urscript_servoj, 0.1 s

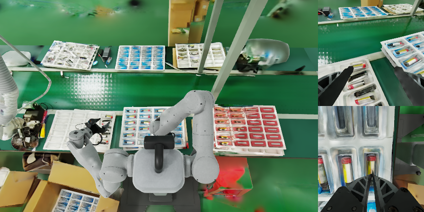R joints 32 -91 -49 -122 -63 -34 9, 228 0 84, 0 0 -100, -100 3 0, 6. L joints 105 -75 -140 -112 16 37 -83, 355 395 148, 73 -34 -59, -38 -92 6, 82. Camera -145 -16 1280, 48 2 -88, 1 -100 -2
servoj([0.5501, -1.5900, -0.8468, -2.1221, -1.0995, -0.5979, 0.1649]) # right
rq_move(238) # right
servoj([1.8275, -1.3062, -2.4433, -1.9465, 0.2727, 0.6444, -1.4421]) # left
rq_move(0) # left

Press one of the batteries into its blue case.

servoj([0.5833, -1.5705, -0.8365, -2.1075, -1.1206, -0.6264, 0.1088]) # right
rq_move(239) # right
